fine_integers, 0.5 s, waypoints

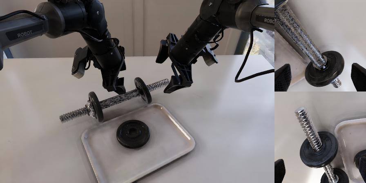R 475 -90 126, 23 43 -87, -93 -15 -33, 100. L 470 36 117, 28 -26 -92, 96 1 29, 78. Camera -2 -16 460, 77 1 -64, 0 -100 -2
47520,-9027,12594,-20630,16367,1211,9980,47015,3586,11680,19688,19173,342,7850

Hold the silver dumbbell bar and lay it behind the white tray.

47690,-8145,11729,-20321,16831,1922,9980,47116,2812,10642,19302,19862,-159,7850
